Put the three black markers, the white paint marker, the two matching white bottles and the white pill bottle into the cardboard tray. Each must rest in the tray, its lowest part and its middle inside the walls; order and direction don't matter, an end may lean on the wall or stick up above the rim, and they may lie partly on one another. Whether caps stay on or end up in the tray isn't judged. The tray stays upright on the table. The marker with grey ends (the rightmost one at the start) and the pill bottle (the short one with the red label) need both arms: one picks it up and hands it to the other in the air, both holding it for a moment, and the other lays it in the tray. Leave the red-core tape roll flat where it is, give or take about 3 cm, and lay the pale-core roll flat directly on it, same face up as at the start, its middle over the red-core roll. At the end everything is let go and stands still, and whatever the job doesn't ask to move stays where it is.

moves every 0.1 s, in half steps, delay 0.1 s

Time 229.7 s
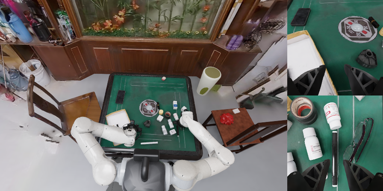C556 R585810387501597526600500497026e623739304 L495799384519571568596499474034e417713341

L625496454505586513500e528482514
L605508433502586519500e531482515
L579520419497582524500e530480513
L547530416496574530500e530480513
L520536416495568532500e528482510
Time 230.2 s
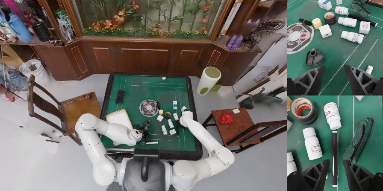C556 R585810387501597526600500497026e623739304 L520803366549578539550512414034e424708344

L498536426493558533500e525482508
L482532441493546531500e523484507
L477526456496536528500e520488504
L476520470497526522500e514490503
L483510484497514512500e508494502
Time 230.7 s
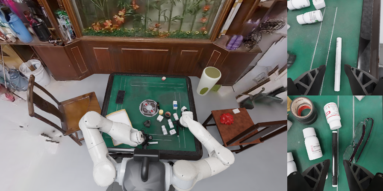C556 R585810387501597526600500497026e623739304 L516810351538591517509514401034e429705346

L493504496499506504500e502496500
hold
hold
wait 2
R502512502 L502512502
R501524504 L505522503
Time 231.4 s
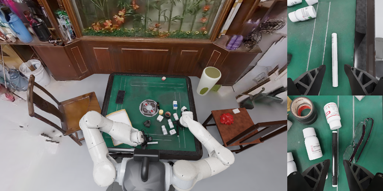C556 R586810387501596526600500497026e623740304 L516811351537592516506514401034e431705347

R499532504 L507528504500498500500
R500528502 L507524504
R500528502 L507526504
R500530502 L509528504
R500532502e498498510 L509530506
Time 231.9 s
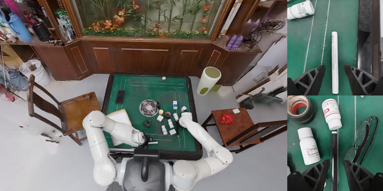C556 R586817388501596526600500497026e622742305 L518818351537592516507514401034e434709349

R500530502e498494510 L509526506
R501528504 L507526506
R501528506 L509528504
R501532504 L509530504
R500528502 L507524504
